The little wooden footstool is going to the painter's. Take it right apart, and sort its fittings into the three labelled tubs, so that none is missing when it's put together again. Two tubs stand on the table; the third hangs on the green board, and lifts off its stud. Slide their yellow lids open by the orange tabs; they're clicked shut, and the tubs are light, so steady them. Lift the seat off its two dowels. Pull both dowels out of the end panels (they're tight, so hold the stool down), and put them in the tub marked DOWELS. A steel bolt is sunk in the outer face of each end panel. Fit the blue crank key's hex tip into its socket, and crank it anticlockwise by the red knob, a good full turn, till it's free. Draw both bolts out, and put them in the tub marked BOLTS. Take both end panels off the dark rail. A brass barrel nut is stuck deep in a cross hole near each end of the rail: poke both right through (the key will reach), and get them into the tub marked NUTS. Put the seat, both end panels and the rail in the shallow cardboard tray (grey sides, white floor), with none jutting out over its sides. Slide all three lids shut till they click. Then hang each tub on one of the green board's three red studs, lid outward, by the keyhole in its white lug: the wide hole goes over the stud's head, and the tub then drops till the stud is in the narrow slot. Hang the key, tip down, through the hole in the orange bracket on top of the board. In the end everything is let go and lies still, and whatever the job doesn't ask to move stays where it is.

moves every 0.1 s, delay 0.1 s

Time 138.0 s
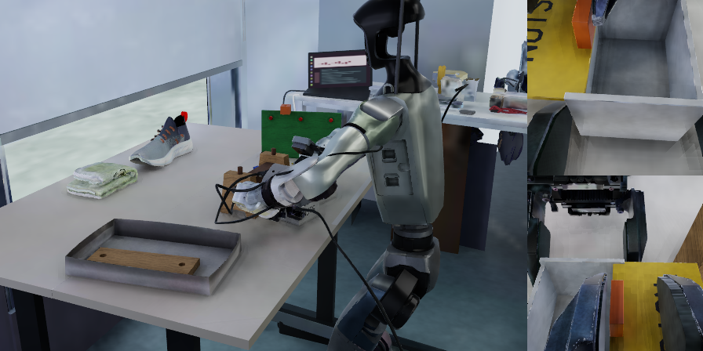C519 R514624570444536426420498560025e577599629 L517634565551552568580501439058e522591503

R507504497500498497500 L500500500500500500520
R507505497500498497500 L498496502
R506505497500498498500 L498496502
R506504497 L498497502
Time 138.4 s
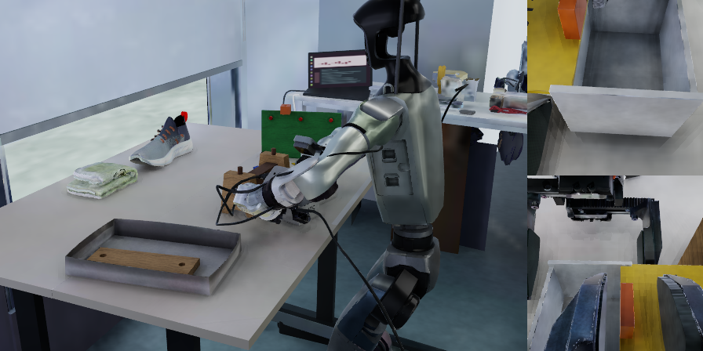C519 R515624569444536426420498560025e578599630 L518635565552553567579500439079e523591503

R505503497 L498498501
R504494500 L492497493
R504486502 L487496485
R506476507 L482489478
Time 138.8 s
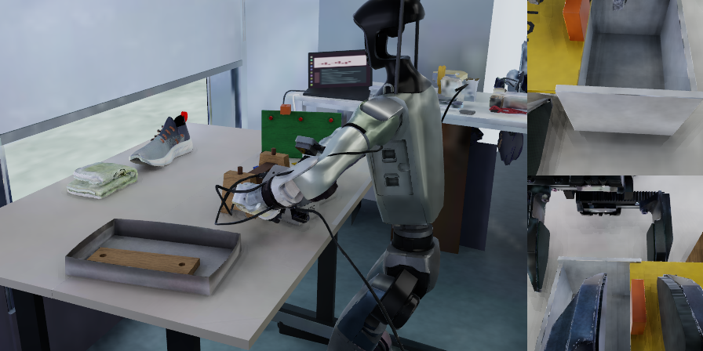C519 R517624569445537425419499559025e578598630 L516634564552552568579500439079e522590503

R507470509 L480483475
R507469511500498499500 L479481476502499505500
R505470510501496499500 L479482479503498510500
R489477510502494498500 L474485491503497514482
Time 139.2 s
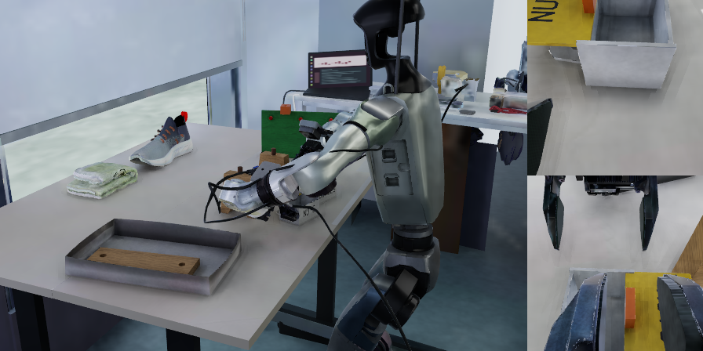C519 R519616572446538425419498558025e580593634 L511630556551553568579502439079e522588502

R474483510502493498500 L470489501502496516482
R474492510501496498500 L477494504501496511490
R471498511501498497507 L480498507499496510480
R466498510501498498507 L479498512498495510481
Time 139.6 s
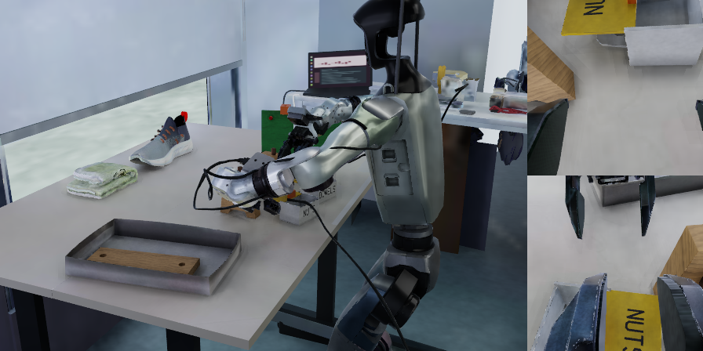C519 R513609575453540422414498551025e574588635 L502625555540558571580517442062e521585502

R457498511503498499500 L474497516498494512490
R469501512 L483499511498496508500
R469500513502499499500 L484499510498495508489
R469498512502498499500 L484498511498495508489
